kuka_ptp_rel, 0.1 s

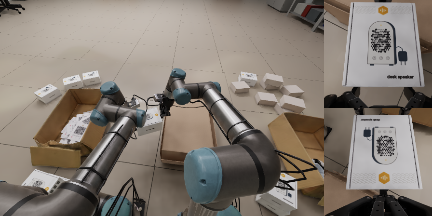R joints 101 -80 90 -97 -74 79, 497 78 256, -11 26 -96, 93 37 0, 0. L joints 81 -102 116 -111 -102 -122, 429 241 246, 9 -22 -97, -92 -38 0, 88. Camera -87 50 948, 69 3 -72, 6 -100 1

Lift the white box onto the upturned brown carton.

R: PTP_REL {A1 -0.54, A2 -0.37, A3 0.42, A4 -0.01, A5 0.01, A6 -0.17}
R: GRIP(0.3)
L: PTP_REL {A1 -0.56, A2 0.18, A3 -0.12, A4 -0.07, A5 -0.01, A6 -0.14}
